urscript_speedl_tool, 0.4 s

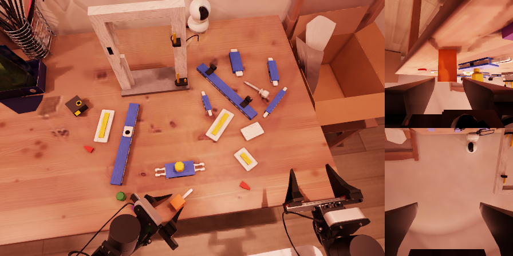R 285 580 141, -14 4 99, -99 -2 -14, 88. L -47 700 82, 63 50 59, -68 0 73, 45. Camera 752, 0 91 40, 100 0 0

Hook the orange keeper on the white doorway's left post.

speedl(in_tool([0.000, 0.000, 0.000, 0.00, 0.00, 0.00]), a=5) # right
rq_move(0) # right
speedl(in_tool([0.015, -0.004, 0.018, 0.00, -0.01, 0.00]), a=5) # left
rq_move(128) # left
